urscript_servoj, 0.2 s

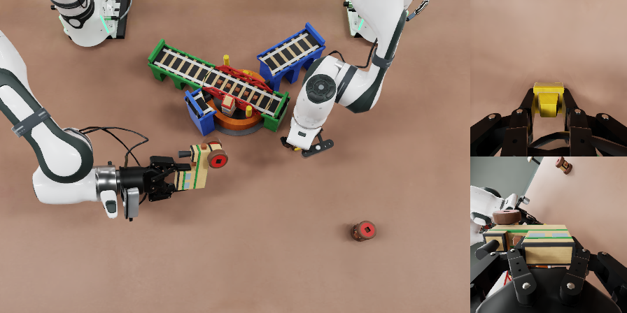R joints -16 50 40 -94 54 125 -66, 607 -122 171, -16 93 -34, 55 -20 -81, 64. L joints -43 29 6 -126 -5 154 -53, 453 209 15, 1 0 -100, 35 -94 0, 31. Camera 859 22 1059, -33 -1 -94, 0 100 -1
servoj([-0.2714, 0.8785, 0.6917, -1.6384, 0.9369, 2.1855, -1.1441]) # right
rq_move(68) # right
servoj([-0.7422, 0.4994, 0.1019, -2.1952, -0.0895, 2.6898, -0.9302]) # left
rq_move(165) # left

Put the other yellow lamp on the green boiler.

servoj([-0.2383, 0.8875, 0.6799, -1.6104, 0.9153, 2.1879, -1.0992]) # right
rq_move(185) # right
servoj([-0.7488, 0.4704, 0.1092, -2.2046, -0.0825, 2.6688, -0.9340]) # left
rq_move(255) # left
